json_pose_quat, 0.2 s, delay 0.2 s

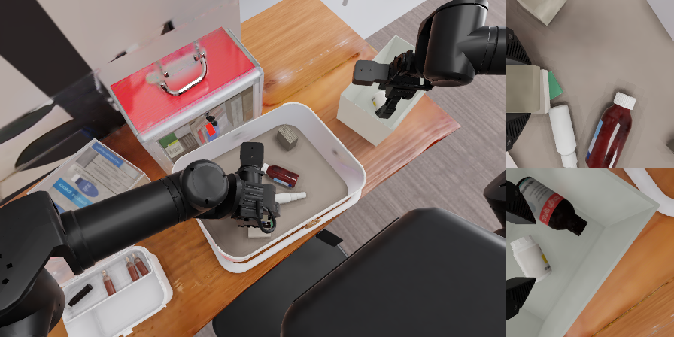R 325 -526 99, 14 -24 -96, 69 -68 27, 68. L 274 -40 83, -2 -1 -100, -63 -77 2, 56. Camera 164 53 821, 27 -20 -94, -59 -81 0
{"right": {"position": [0.325, -0.526, 0.099], "rotation": [0.138, 0.915, 0.378, 0.017], "gripper": 0.068}, "left": {"position": [0.274, -0.040, 0.083], "rotation": [0.009, 0.942, -0.336, -0.005], "gripper": 0.056}}

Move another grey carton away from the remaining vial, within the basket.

{"right": {"rotation": [0.138, 0.915, 0.378, 0.018], "gripper": 0.069}, "left": {"position": [0.304, -0.041, 0.120], "rotation": [0.006, 0.942, -0.334, 0.009], "gripper": 0.050}}
